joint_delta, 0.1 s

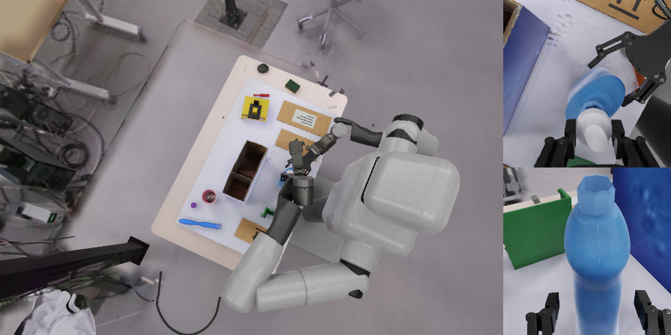R joints -40 21 1 -114 5 -9 55, 227 -64 93, 39 88 -25, 91 -41 0, 70. L joints -99 32 97 -131 -145 47 54, 245 -23 223, 14 -31 -94, -90 -43 0, 33. Camera 313 192 1240, 8 -17 -98, -91 -42 0

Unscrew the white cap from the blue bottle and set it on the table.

R471532549493534479530499 L490535506523546554429467
